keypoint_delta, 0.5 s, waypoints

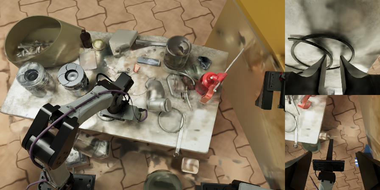R 394 583 203, -1 90 44, 100 3 -4, 87. L -132 875 257, -1 100 -2, -24 -2 -97, 25. Camera 888, 1 93 36, 100 -2 0

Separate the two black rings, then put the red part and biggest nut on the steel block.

L499492502507501524495500476
